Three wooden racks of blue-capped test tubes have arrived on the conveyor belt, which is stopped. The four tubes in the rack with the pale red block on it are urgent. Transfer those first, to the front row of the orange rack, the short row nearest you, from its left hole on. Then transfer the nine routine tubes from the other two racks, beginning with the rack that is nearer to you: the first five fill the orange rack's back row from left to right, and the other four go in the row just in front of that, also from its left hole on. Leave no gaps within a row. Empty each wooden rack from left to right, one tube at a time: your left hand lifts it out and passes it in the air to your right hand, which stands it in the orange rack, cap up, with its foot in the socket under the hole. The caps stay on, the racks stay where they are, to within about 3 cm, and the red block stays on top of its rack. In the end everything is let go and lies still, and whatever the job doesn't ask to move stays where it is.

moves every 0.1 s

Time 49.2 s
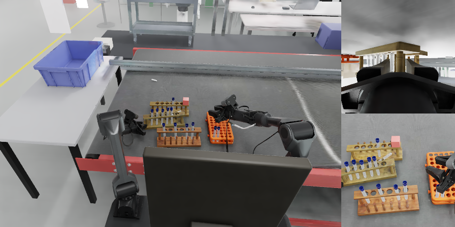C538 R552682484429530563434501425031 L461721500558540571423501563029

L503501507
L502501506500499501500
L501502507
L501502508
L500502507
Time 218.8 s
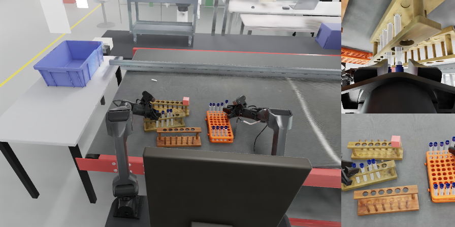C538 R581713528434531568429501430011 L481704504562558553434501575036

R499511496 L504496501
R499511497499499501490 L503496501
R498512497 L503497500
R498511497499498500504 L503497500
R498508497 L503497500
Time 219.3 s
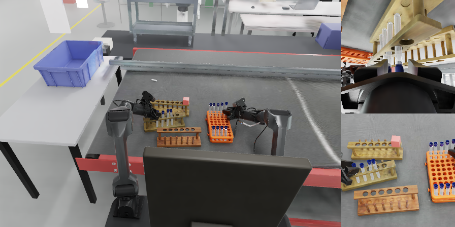C538 R581716528434531568428500430011 L481703504562558553434501575036

R498504497500498500490 L503497500
R498502497 L503497500
R499501497501498500504 L502497501
R499501497 L501497501
R499501497500499500490 L500497501
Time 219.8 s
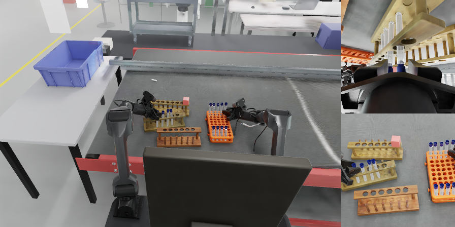C538 R580717528433531567429500429011 L482703504562558553435501576036

R499501498 L499498501
R499502498499500500504 L499498501
R499501498 L499498501
R500501499500500500490
hold
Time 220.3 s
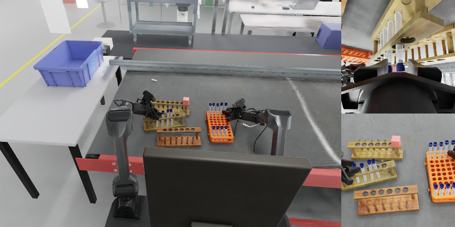C538 R580717528433531567430500429011 L482703505562558553434500575036

R500500499500500500504
hold
R500500500499500500490
R500500500499500500514 L500500500500500500474
R500500500500500500514 L500500500500500500474
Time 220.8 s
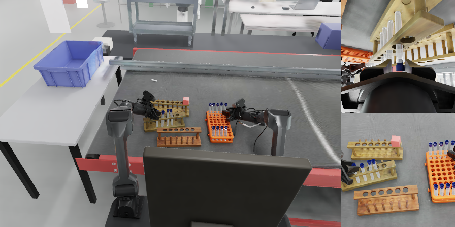C538 R580717528432531567430500429019 L482703505562558554434500575019

R500500500500500500509 L500500500500500500487
hold
hold
hold
R508498495 L500490500500500500505
R514496490 L500480499
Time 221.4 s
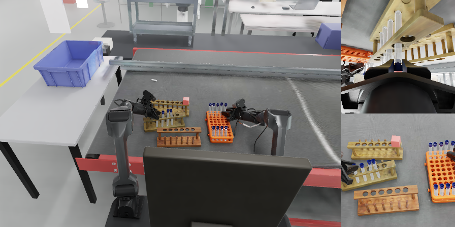C538 R581717527432531567430500429024 L482702505561558554434500575014

R518483485 L500466499
R520470483 L501457498
R514453483 L501453497
R508443483 L501453496
R491452483500499501500 L500456492
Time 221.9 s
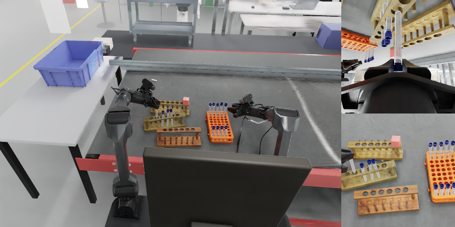C538 R586702520432531567430501429024 L482683505562557554435499576014

R479465482499498501500 L499459489
R474478484 L498464489
R467486485499499500500 L511474493500500500500
R466490487499500500500 L524483497501502500500
R469492490499501500500 L531489501
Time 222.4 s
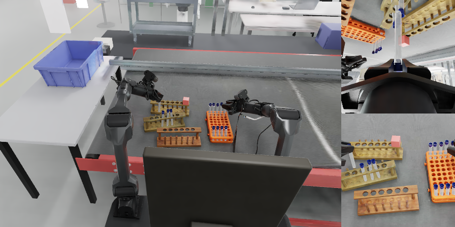C538 R573692511428531562435501424024 L488671500564558550438500578014

R469492491499501501508 L536494504501503500500
R469492491498502501508 L538498508501502500500
R469492491498502501500 L537501512501502500500
R469492491499502501500 L537505515501501500500
R468492491499501501500 L538505516501501500500
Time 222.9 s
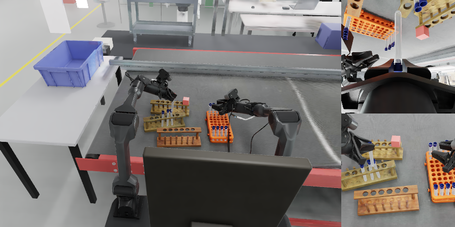C538 R558687505426530560438501422031 L506669499569558543446501584014

R469493492 L537504517502500500500
R471493493498502500500 L535503516502500499500
R475495494 L530502516502499499500
R480497496498502500500 L525501515503499500500
R485498498 L520499515503498500500
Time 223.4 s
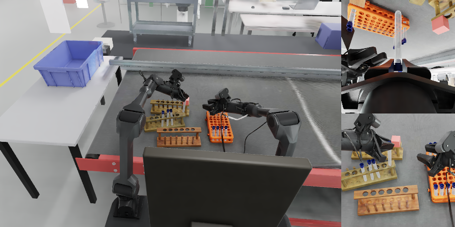C538 R545683499424530557440501420031 L521671500571559538452502588014

R489499500498503500500 L516498515503498500500
R491500502499503499500 L512498514503497499500
R493501503499503499500 L509498513503497499500
R495501504499503499500 L508498512504497499500
R495500504499503500500 L507497513504497499500
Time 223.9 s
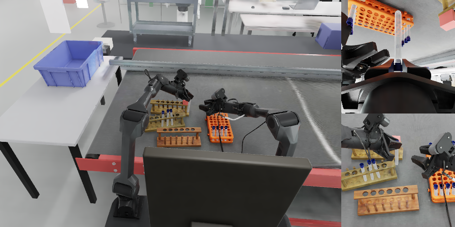C538 R541683497424531557441501419031 L526672501572559536454503589014

R495499504499503500500 L507497513504497500500
R495499504499503500500 L507496513504496500500
R497499505499503499500 L504496512504496499500
R500500506500503499500 L502496512504496499500
R502500507500504499500 L499495513504496499500
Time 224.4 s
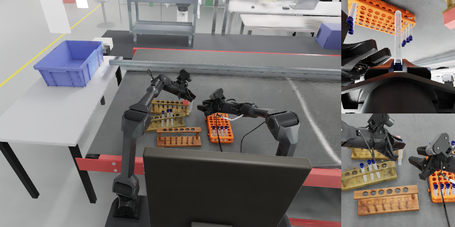C538 R539682496423531556441499419031 L529672501572559535455502589014

R502500508501503499500 L499495512504496499500
R502500507500503499500 L498495512504496499500
R502501507500503499500 L498495511504496499500
R501501507 L498495510504496499500
R500500505 L499497507503497499500
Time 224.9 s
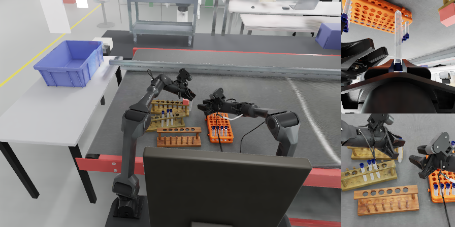C538 R539682497425531558439500421031 L529671503572558539452500588014

R500501503 L499498504
R500503502
R500503501
R500502501
hold
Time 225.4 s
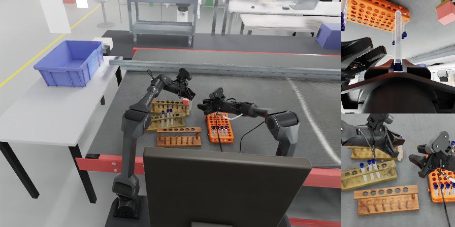C538 R539682498425531558438500421031 L529671504572557540451500587014

hold
hold
hold
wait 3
R491499503 L500499500500500498500
R483498505 L499498501501500496500
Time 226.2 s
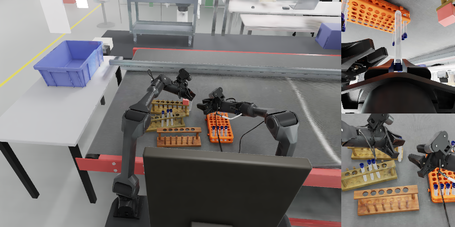C538 R538682498425531558439500421031 L529672504572557540451500587014

R475497509 L499497501502500494500
R471496511 L497496502503500494500
R475496513 L497496502502499495500
R480498513 L496496502501499497500
R490498508 L496497502
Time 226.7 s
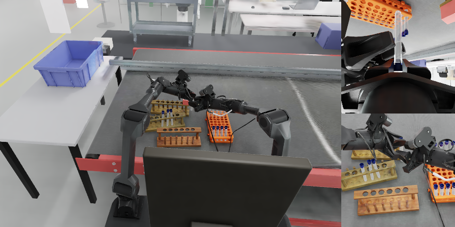C538 R527682503425531558439500421031 L529672504575552541451502587014

R496498504 L496497501
R500497501 L497497500
R501496500 L498498500
R501496499501500500476
R501496499501500500476
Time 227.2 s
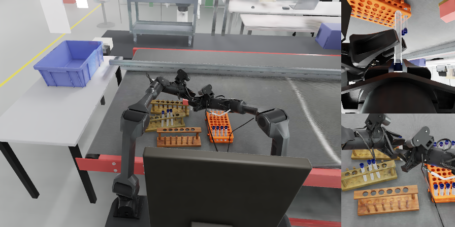C538 R526682504425532558439499421015 L529671504575551542451502587014

R501497499501500500489
R501497499
R501497499
R501497499
R501497499 L501501499500501500523
R501498499 L500500499500501500523
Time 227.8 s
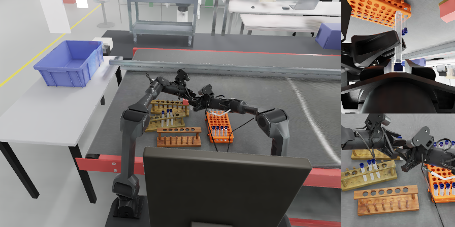C538 R526682504425532558439499421012 L529671504575551541451502587029

R501498500 L500501499500500500513
hold
hold
hold
hold
L492496497
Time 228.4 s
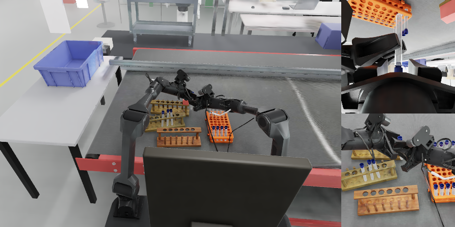C538 R526681504425531558439500421012 L529671504575551541451502587036

L484493493
L473500492500499501500
L465509492499499502500
L469515493
R506501502500501499490 L470521495498499502500
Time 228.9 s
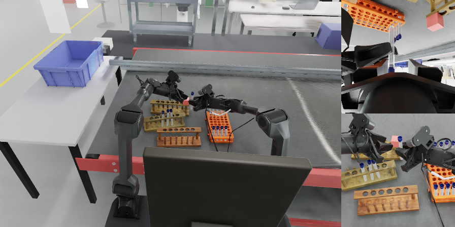C538 R527681504425531558439500421012 L516672502573552544448501586036

R513502505 L469524496
R517503506500502499490 L470526496498499502500
R526505509 L469527497
R532505510499502500490 L468528497498499502500
R534505510500502500490 L469527497498499502500
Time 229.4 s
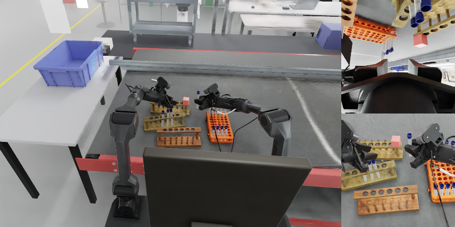C538 R536682508428532561436501424011 L502681501570554547445499584036

R536505510500502501490 L469527496497499501500
R537505511499502501490 L469528496497499501500
R536505511499502501490 L471528495497500501500
R536507511499502500490 L472529495497500501500
R536509512 L473531495497500500500
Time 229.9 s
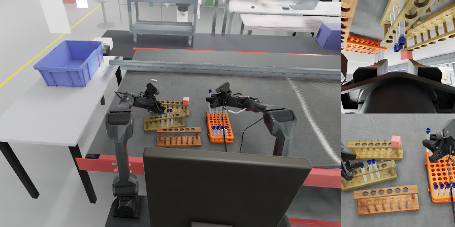C538 R553683513431532565432502427011 L487690501565556551441497580036

R534511512498502501490 L476531495496501500500
R526524512 L487531497496502499500
R518533512 L497532498495503498500
R511534510 L505530497495503498500
R503533508 L507523496495503498500
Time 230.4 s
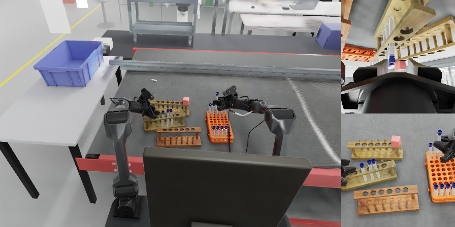C538 R563692518433534566431503428011 L480698501563557552439495579036

R497529506499500503490 L507516495496503497500
R493525504499500503490 L508512494496504497500
R492522503499499504490 L508512493495504497500
R492518502499499504490 L508512493495504497500
R489512502499498504490 L508512493495504497500
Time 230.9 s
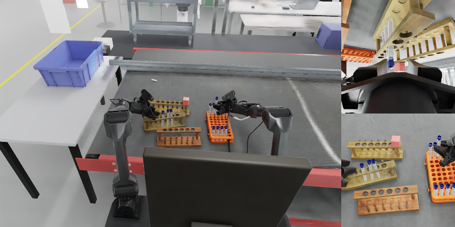C538 R563700520434534568429503430011 L480700502563558552439496579036

R487507502499498504490 L508509493495504497500
R486504503499498503490 L507505494497504498500
R486501505500498503490 L505502496498502499500
R487499507500499503504 L503500497
R489500506500499503490 L502500498
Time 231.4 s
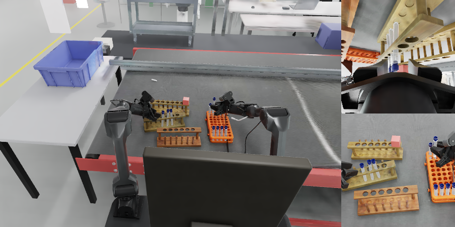C538 R560702522433534566430503429011 L481701500565558549441499580036

R492500504499499504500 L502500499
R494500502499499504490
R495500501499500504490
R495499500499499503490
R495499500499499503490
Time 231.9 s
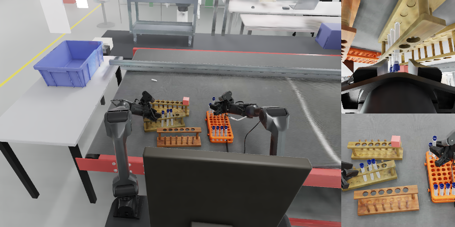C538 R560702522433534567430502429011 L482702500566558548441500581036

R495499500
R495499499
R496498499
R497498499
R499498500
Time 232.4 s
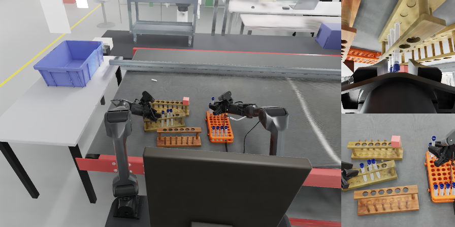C538 R558702522432533566430500428011 L482702500565558548441500581036

hold
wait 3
R500503500 L501500502
R500506500 L502501505501499500500
R500507500 L503502507
R500508500 L503503508
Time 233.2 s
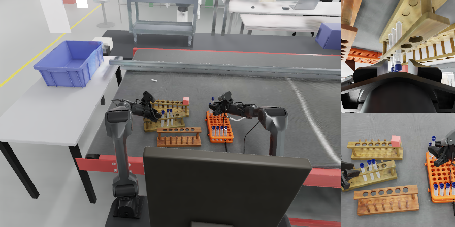C538 R558703523432533566430499428011 L483702500566558548442500581036

R499510499 L504503510
R499509498 L503501510
R499510498 L503500510
R499511497 L504500511
R499511497 L503500511
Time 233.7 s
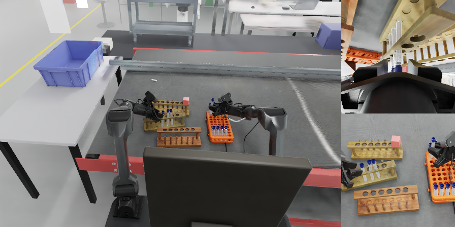C538 R558705523433532566430500429011 L486703501566558547442499582036

R499512496 L503500511
R499512496 L503499511
R499511496 L503498510
R499512496 L503498510
R500513496 L504498511501497500500
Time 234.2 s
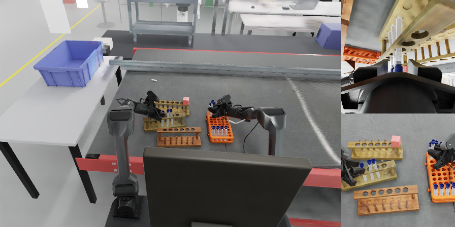C538 R558708523432532566430500429011 L488703503566558547442500581036

R500512496 L503499510502497500500
R499512496 L502499507501498500500
R499512496 L501498505501499500500
R499510496 L500498504
R499510496 L499498504
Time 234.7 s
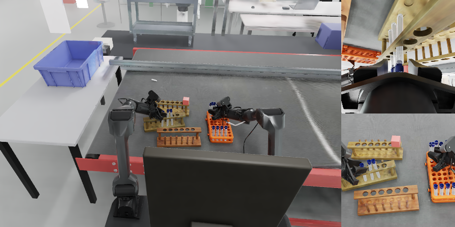C538 R558712523433533567430500429011 L489703504566558547442500581036

R499511496 L499498504
R499510496 L499498504
R499510496500499499504 L499498504
R499510496500499499490 L498498504
R499509496 L498499504
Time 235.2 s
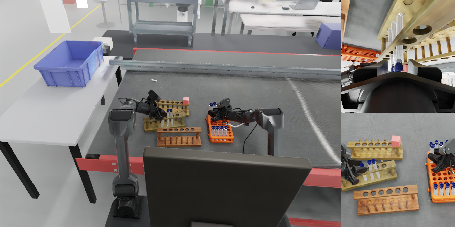C538 R559715524433533567429500429011 L489703504566558548442499581036

R498507496 L498500503
R498505496
R498503495
R498502495
R498502495
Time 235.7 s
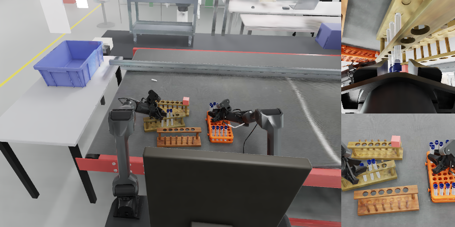C538 R559716524433533567429500429011 L489703505566558548441499581036

R498502495
R498501496
R499500497
hold
hold
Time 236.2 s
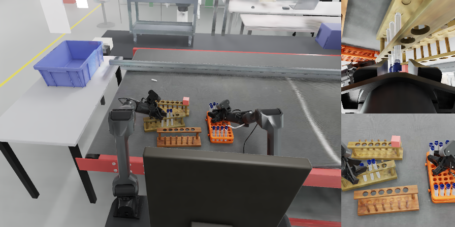C538 R558717523433533566430500429011 L489703505566558548441499581036

hold
hold
R500500500500500500514 L500500500500501500474
R500500500500500500508 L500499500500501500474
L500500500500501499486
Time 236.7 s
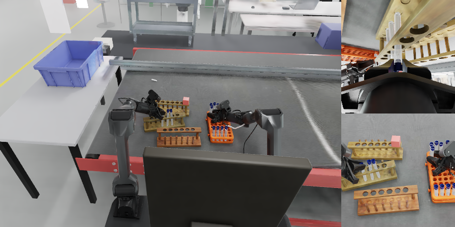C538 R558717523433533566430500429020 L489703505566558549441499581014

hold
hold
L501500498
L501500498500501500505
R508496495 L501490498
